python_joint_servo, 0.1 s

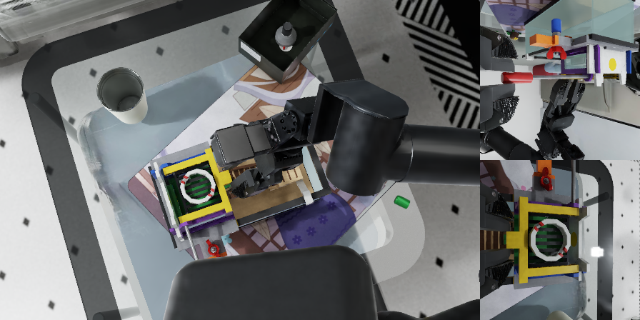R joints -33 -44 57 -132 -4 65 51, 313 -36 184, 0 49 -87, 100 0 1, 22. L joints 158 128 50 -112 137 -58 -69, 107 75 176, 70 -72 0, 0 0 100, 15. Camera 130 16 1174, 20 -7 -98, -33 -94 0
right.servo_j([-0.571, -0.771, 1.003, -2.306, -0.068, 1.126, 0.882])
right.gripper.move(0.022)
left.servo_j([2.757, 2.236, 0.878, -1.955, 2.398, -1.012, -1.200])
left.gripper.move(0.015)

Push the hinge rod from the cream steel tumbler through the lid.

right.gripper.move(0.000)
left.servo_j([2.739, 2.228, 0.879, -1.963, 2.400, -0.996, -1.189])
left.gripper.move(0.000)
